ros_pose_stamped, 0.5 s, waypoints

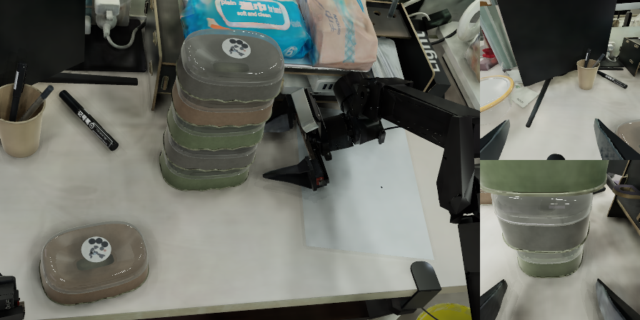R 487 -117 22, -4 93 -35, 100 5 2, 88. L 244 328 143, 98 12 -13, 12 -99 -4, 88. Camera -105 192 772, 59 -27 -76, -17 -96 21
right_pose: {position: {x: 0.4874, y: -0.1171, z: 0.0222}, orientation: {x: -0.564, y: -0.599, z: -0.398, w: 0.406}}
right_gripper: {position: 0.0878}
left_pose: {position: {x: 0.2437, y: 0.3283, z: 0.1426}, orientation: {x: -0.750, y: -0.032, z: -0.659, w: 0.055}}
left_gripper: {position: 0.0878}

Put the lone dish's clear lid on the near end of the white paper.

right_pose: {position: {x: 0.4823, y: -0.0818, z: 0.0196}, orientation: {x: -0.563, y: -0.598, z: -0.398, w: 0.409}}
